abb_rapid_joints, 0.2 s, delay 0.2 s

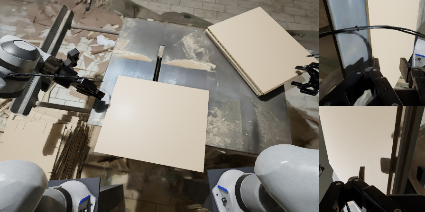R joints -53 37 -4 -112 72 115 130, 460 -676 39, 68 49 -54, -49 -24 -84, 80. L joints -123 -35 135 -133 -26 120 -126, 389 210 54, -34 -78 -53, -20 -49 85, 36. Camera 76 2 676, 38 -5 -92, -6 -100 3
T_ROB_R: MoveAbsJ [-53.2,37.2,-4.4,-112.4,72.2,114.9,129.6], vmax, fine, tool0;
T_ROB_R: g_MoveTo 79.8;
T_ROB_L: MoveAbsJ [-123.3,-34.9,135.3,-132.9,-25.6,120.2,-125.7], vmax, fine, tool0;
T_ROB_L: g_MoveTo 35.8;

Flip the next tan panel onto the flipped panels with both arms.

T_ROB_R: MoveAbsJ [-53.3,37.2,-4.2,-112.4,72.5,114.8,129.5], vmax, fine, tool0;
T_ROB_R: g_MoveTo 80.1;
T_ROB_L: MoveAbsJ [-120.9,-33.3,133.3,-132.9,-24.5,119.0,-126.8], vmax, fine, tool0;
T_ROB_L: g_MoveTo 36.4;
